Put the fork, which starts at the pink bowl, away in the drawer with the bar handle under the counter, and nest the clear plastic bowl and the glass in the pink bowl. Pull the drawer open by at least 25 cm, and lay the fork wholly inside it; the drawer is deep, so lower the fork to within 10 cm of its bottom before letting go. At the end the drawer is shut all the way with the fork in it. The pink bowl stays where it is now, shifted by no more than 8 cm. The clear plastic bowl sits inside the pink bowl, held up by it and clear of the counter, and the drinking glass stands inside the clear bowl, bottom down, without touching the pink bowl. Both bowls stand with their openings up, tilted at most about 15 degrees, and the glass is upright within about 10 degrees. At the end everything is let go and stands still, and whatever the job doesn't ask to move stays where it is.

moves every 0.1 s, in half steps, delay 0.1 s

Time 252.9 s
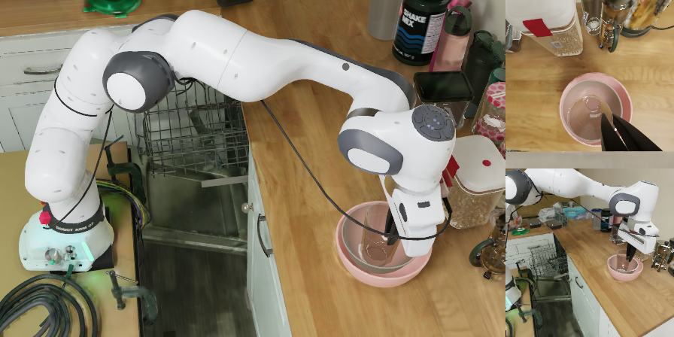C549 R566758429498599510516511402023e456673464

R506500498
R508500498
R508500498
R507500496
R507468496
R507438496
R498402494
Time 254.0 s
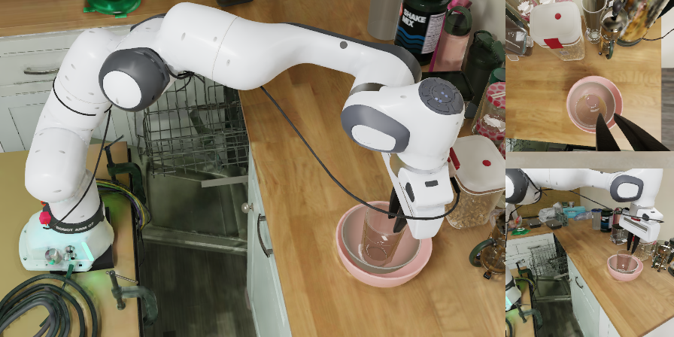C549 R566739428499600509518509402024e454672464

R467432496
R480472498
R489496497499504504500
R491502499499504504500
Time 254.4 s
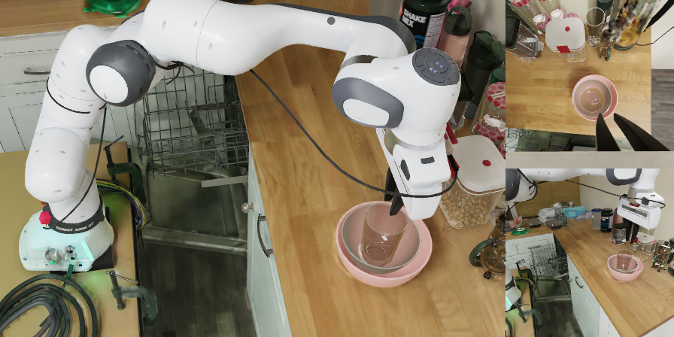C549 R563730428500600510518510402024e451669464

R491502499499504504500
R494500500
hold
hold
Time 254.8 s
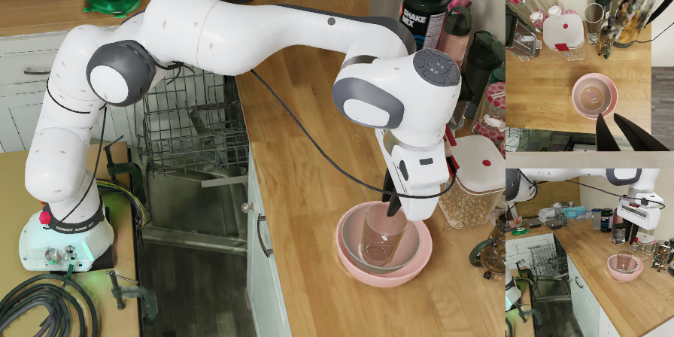C549 R562730428498600509516509402024e451669464

hold
hold
hold
hold
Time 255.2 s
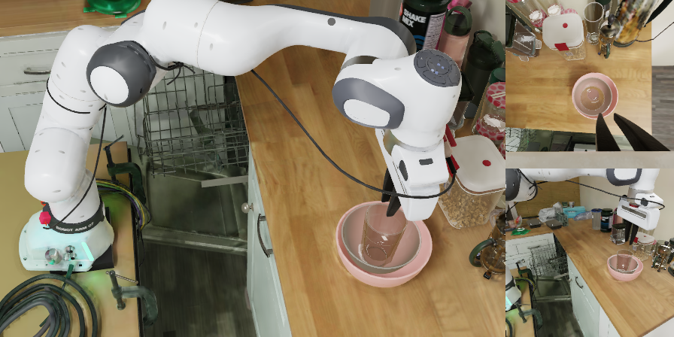C549 R562731428498600509516510402024e451669464

hold
hold
hold
hold
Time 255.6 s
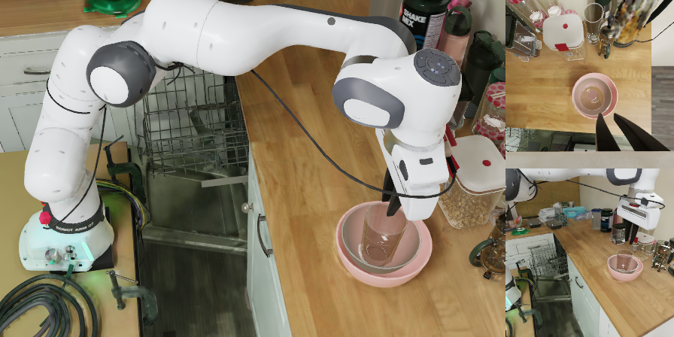C549 R562730428498600509516510402024e451669463

hold
hold
hold
hold
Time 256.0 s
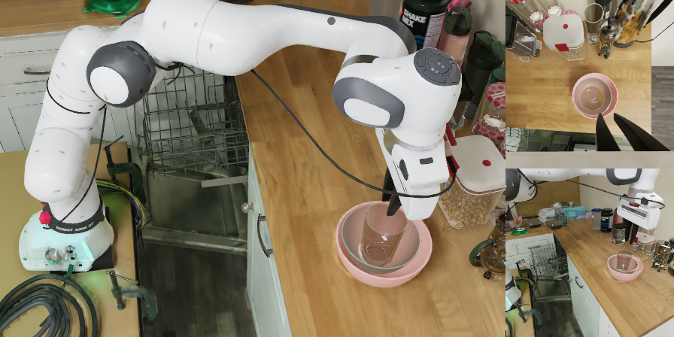C549 R562730428498600509516510402024e451669463

hold
hold
hold
hold
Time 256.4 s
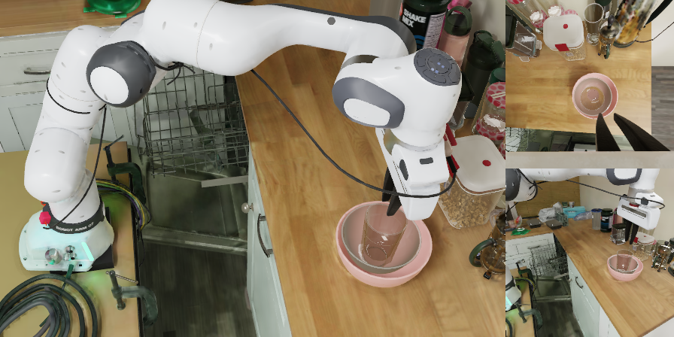C549 R562730428498600509516510402024e451669463

hold
hold
hold
hold
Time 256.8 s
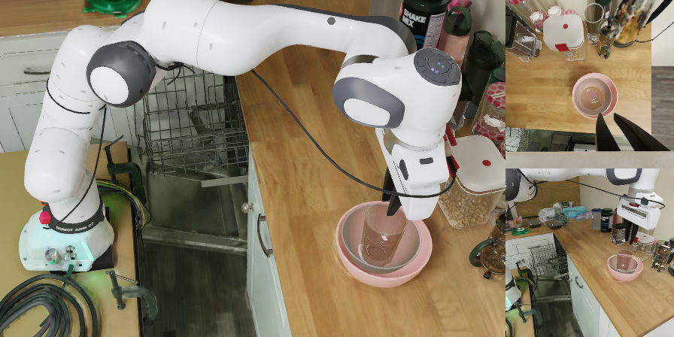C549 R562730428498600509516510402024e451669463

done
